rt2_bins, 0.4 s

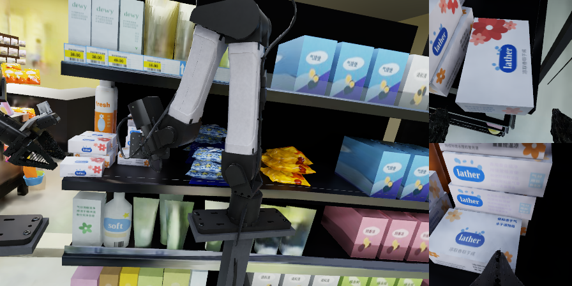R 315 -50 61, 93 3 -38, 3 -100 -2, 0. L 271 173 34, 2 -81 -58, -100 -3 1, 80. Camera -415 -3 282, 92 -32 -24, -29 -95 14

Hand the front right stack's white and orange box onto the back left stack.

0 158 131 121 126 129 128 255 141 136 160 136 129 144 25
